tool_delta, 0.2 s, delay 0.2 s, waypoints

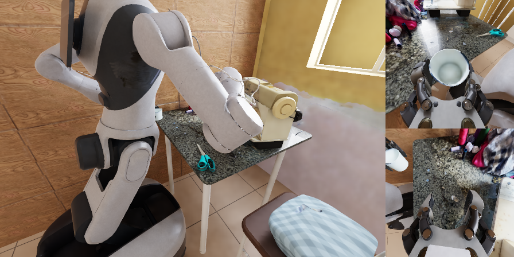R 62 302 814, -31 65 70, 92 0 40, 75. L -209 386 868, 95 28 -12, -10 -8 -99, 79. Camera 467, 0 48 88, 100 -1 0

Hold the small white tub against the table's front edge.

R500500500500501500499 L490521491492496508493
